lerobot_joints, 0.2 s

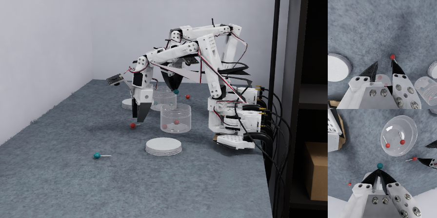R joints -20 -12 20 80 32, 175 -64 90, 6 0 -100, 72 69 4, 1. L joints 10 17 3 61 -43, 237 45 43, 14 -6 -99, 49 -86 12, 35. Camera -4 1124 389, 15 -95 -28, -99 -16 0
{"right_j1.pos": -20.3, "right_j2.pos": -12.0, "right_j3.pos": 20.3, "right_j4.pos": 79.5, "right_j5.pos": 32.0, "right_grip.pos": 1, "left_j1.pos": 10.1, "left_j2.pos": 17.2, "left_j3.pos": 3.5, "left_j4.pos": 61.2, "left_j5.pos": -42.7, "left_grip.pos": 31}

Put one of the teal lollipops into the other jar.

{"right_j1.pos": -15.8, "right_j2.pos": -14.3, "right_j3.pos": 20.1, "right_j4.pos": 79.5, "right_j5.pos": 30.9, "right_grip.pos": 0, "left_j1.pos": 14.4, "left_j2.pos": 26.4, "left_j3.pos": -9.8, "left_j4.pos": 64.9, "left_j5.pos": -36.8, "left_grip.pos": 30}
